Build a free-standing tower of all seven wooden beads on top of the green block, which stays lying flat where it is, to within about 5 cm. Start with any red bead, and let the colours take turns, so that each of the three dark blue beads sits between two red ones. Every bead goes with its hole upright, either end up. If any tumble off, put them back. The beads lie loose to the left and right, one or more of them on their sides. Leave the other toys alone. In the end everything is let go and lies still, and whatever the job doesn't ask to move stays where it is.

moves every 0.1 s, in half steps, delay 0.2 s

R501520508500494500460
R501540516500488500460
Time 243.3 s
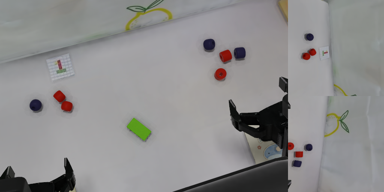C580 R556683290467555577591498540108e604625172 L446690253488560579599500515107e470624131

R504570530500476500460e563528572
R504590538498468500466e573534597
R507602542498464496479
R503600542498464498488
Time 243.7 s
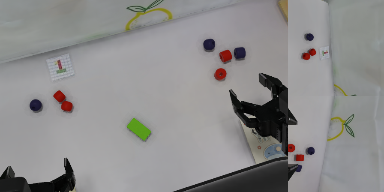C580 R556696294455556570584500554058e610629182 L446690253488560579599500515107e470624131

R500588538498470498500
R500574534500478498500
R493548522500488500500
R495532514
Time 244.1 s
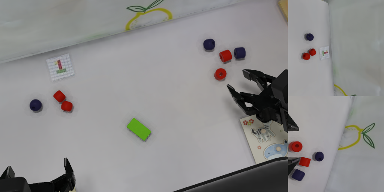C580 R556714301442557558571500571047e615636197 L446690253488560579599500515107e470624131

R494512506
R498504502
hold
hold
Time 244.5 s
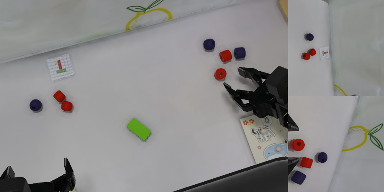C580 R556718302441557557570500572047e614639203 L446690253488560579599500515107e470624131

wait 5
R493506509
R485510515
R475522524
R474534528
R477538524
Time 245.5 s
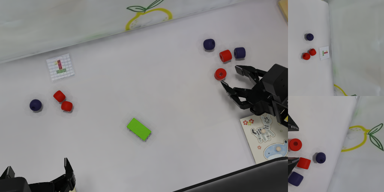C580 R553721305441557557569500572047e611641205 L446690253488560579599500515107e470624131

R483534519
R491526511
R494516506
R498508502
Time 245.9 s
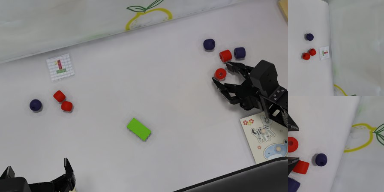C580 R550727308441557557569500572047e607645210 L446690253488560579599500515107e470624131

hold
hold
hold
R498500498500498500460
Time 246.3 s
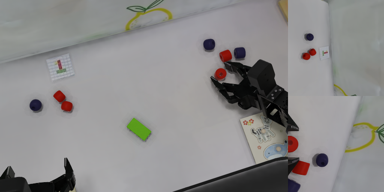C580 R550728309441557557569500572047e606645211 L446690253488560579599500515107e470624131

R500500500500498500460
R500500500500500500464
R502500500500500498472
R502500500500500498472
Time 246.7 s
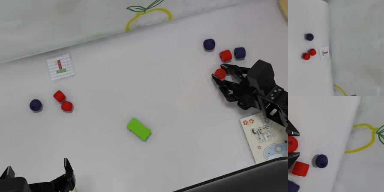C580 R549728309440557556569500573028e606645211 L446690253488560579599500515107e470624131

R502500500500500500472
hold
hold
hold
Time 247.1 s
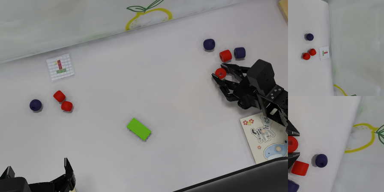C580 R550728309441557557569500572028e606645211 L446690253488560579599500515107e470624131

hold
R500488500
R500476500
R487454491500492500490
R475436482500482500490
R439442458500474500490
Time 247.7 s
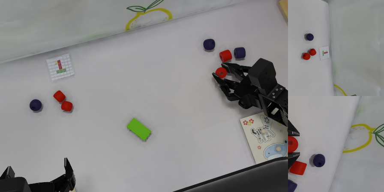C580 R549724308440557555568500574028e608644210 L446690253488560579599500515107e470624131

R412460438500470500490
R393480423500470500490
R395488425500472500490
R395496425500474500490
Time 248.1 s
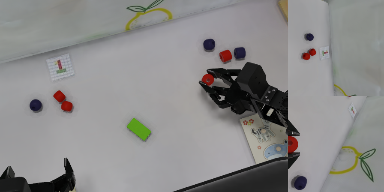C580 R534715298430557543552499585028e611642208 L446690253488560579599500515107e470624131

R391498427500476502490
R391506427500476502490
R391512429500474500490
R408520440500478500490
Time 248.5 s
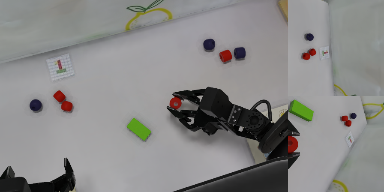C580 R513715282424557530536500593028e608644209 L446690253488560579599500515107e470624131

R420520449500480502490
R448518467500488500490
R467514482
R486508493
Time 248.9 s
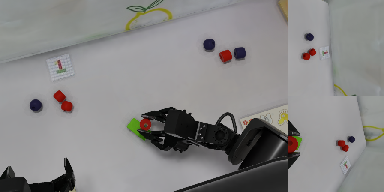C580 R497719272420557519524500597028e602647210 L446690253488560579599500515107e470624131

R494502498
R498498502
hold
hold
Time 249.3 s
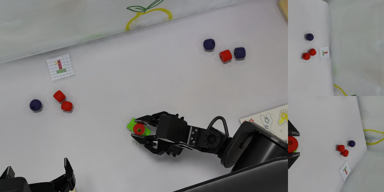C580 R496720271421557519524500597028e600648211 L446690253488560579599500515107e470624131

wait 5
R498506502
R498512504
R500516504
R500516502
R500516500
R502514500e505500516
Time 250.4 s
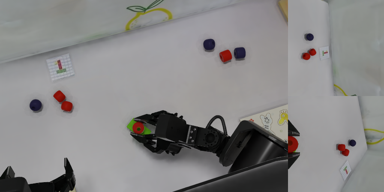C580 R495722272420557520524499597028e599648212 L446690253488560579599500515107e470624131

R502508500e507500514
R502504500
hold
hold
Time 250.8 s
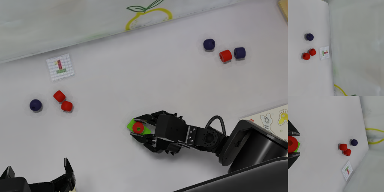C580 R495724272420557520524499597028e599649214 L446690253488560579599500515107e470624131

hold
R502500498500500500519
R502500500500500500519
R500500500500500500517
R500500498498500500506
hold
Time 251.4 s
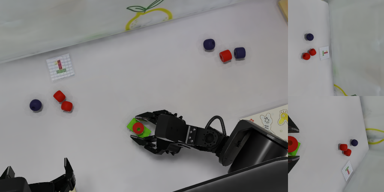C580 R495724272420557520524499597045e599649214 L446690253488560579599500515107e470624131

hold
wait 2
R508490497
R516480497
R528466498498506500500
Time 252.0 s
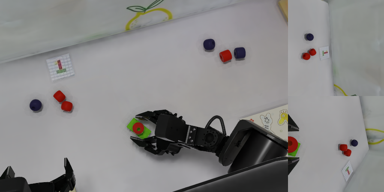C580 R496723271420557519524500597046e600648213 L446690253488560579599500515107e470624131

R538456502494510500500
R537466510484528503500
R531480520474546506500
R525488520470552506500
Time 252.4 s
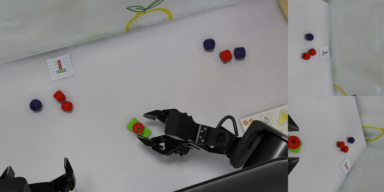C580 R502716273422558524533505594046e603646207 L446690253488560579599500515107e470624131

R528488526470552506500
R530488532470552506500e473496462
R532488534470552506500e474498472
R533488538472550506500
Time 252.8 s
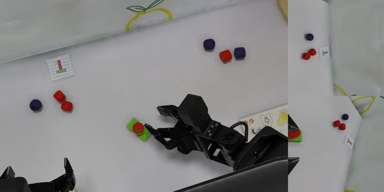C580 R507714277430561537561524576046e599645198 L446690253488560579599500515107e470624131

R531488540472552506500
R535490544470554506500e449506483
R535490544470554506500e452508495
R537492550472550506500
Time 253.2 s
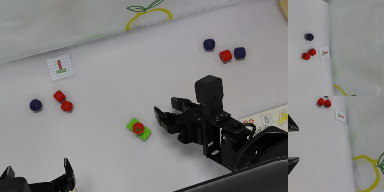C580 R514712285445569547584541536046e589645193 L446690253488560579599500515107e470624131

R533490552472552508500
R538492554472552506500e496516536
R536494554472550506500e501516542
R536496554474550504500
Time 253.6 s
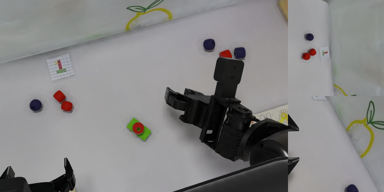C580 R522711293461578549587548493046e583648195 L446690253488560579599500515107e470624131

R534496554474550504500
R529496552472550506500e491516551
R531496552472552506500e494514559
R529498550472550506500
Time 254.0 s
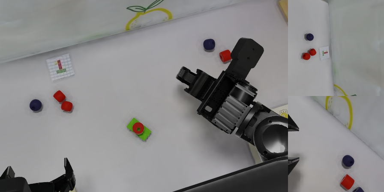C580 R529711303476587543576545453046e580651204 L446690253488560579599500515107e470624131

R527498548472550506500
R527498550472552508500e485510569
R525500548472550508500e489506575
R525502546472548504500
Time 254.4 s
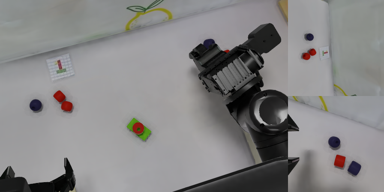C580 R536711312486594531549534420046e577653215 L446690253488560579599500515107e470624131

R523502545472550504500
R519502543472552508500e479496582
R521504541472552506500
R521504539476544504500
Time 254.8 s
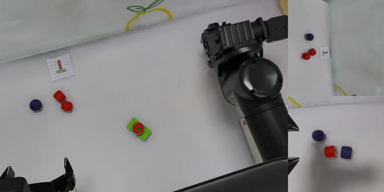C580 R542713319491599514515515402046e573653230 L446690253488560579599500515107e470624131

R516504537480536505500
R514508529488524503500
R516510525494512500500
R509506513e520494525
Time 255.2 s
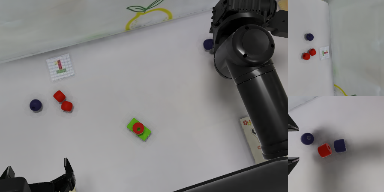C580 R546715325490600502489501401046e570651242 L446690253488560579599500515107e470624131

R504500506e521496515
R502498504
hold
hold
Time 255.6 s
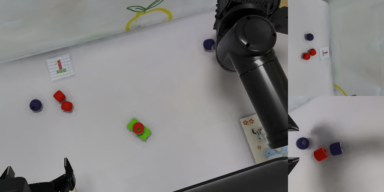C580 R547716327490600501487500401046e572650245 L446690253488560579599500515107e470624131

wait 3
R498508500
R498518500500500504500
R496530500501498508500
R498538500501498508500e529498510
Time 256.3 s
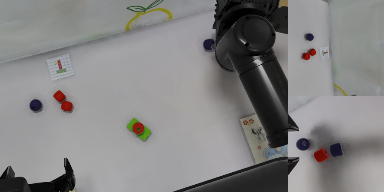C580 R546717327489599502487500401046e573650246 L446690253488560579599500515107e470624131

R498544496499498508500e533496512
R502542498500498506500
R498536498
R500532498
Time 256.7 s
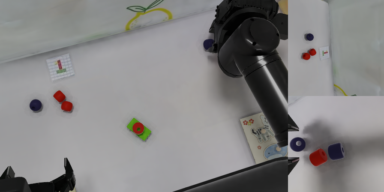C580 R545724327483599502488500401046e576650247 L446690253488560579599500515107e470624131

R498522498e519494517
R498512500e527492520
R506504502
hold
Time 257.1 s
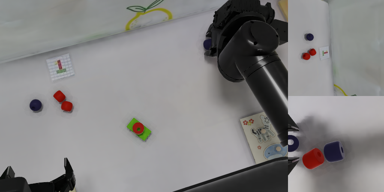C580 R545730327482598502488500401046e577649249 L446690253488560579599500515107e470624131

hold
hold
R500500500500500500460
R500500500500500500460
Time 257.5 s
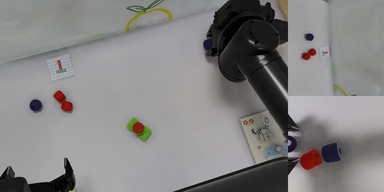C580 R545730327482598502488500401046e579648250 L446690253488560579599500515107e470624131

R500498500500500500464
R500498500500500500471e511496507
R500500500500498500471e511496507
R500500502500498498471
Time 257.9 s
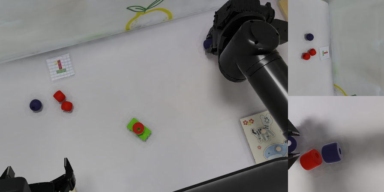C580 R545730327482598502488500401030e579648250 L446690253488560579599500515107e470624131

hold
hold
hold
hold
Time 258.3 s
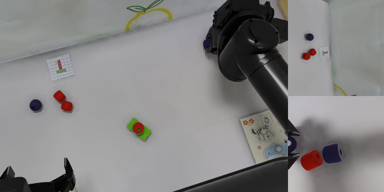C580 R545730327482598502489500401030e580648251 L446690253488560579599500515107e470624131

hold
hold
R502488500
R502474500
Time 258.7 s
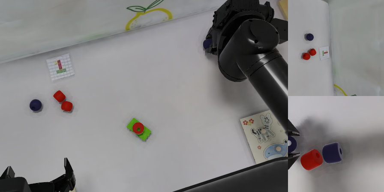C580 R545730327482598502489500401030e580648251 L446690253488560579599500515107e470624131

R498458496506488498490
R493450490510474493490e552494497
R487460479513458489490e564490496
R484472473517448485490
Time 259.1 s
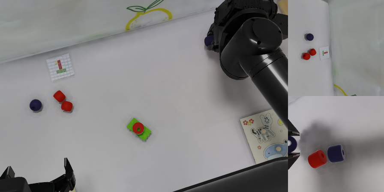C580 R544722327484599504496503400030e585648250 L446690253488560579599500515107e470624131

R473480460519444485490
R469482452519444487490
R462486444517444487490
R460486442517444485490
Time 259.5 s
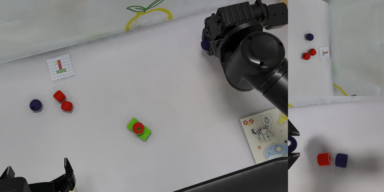C580 R540716321491599513534515407030e595646248 L446690253488560579599500515107e470624131

R454488437517444487490
R452490433517444487490
R451494427519444487490
R447494425519444487490
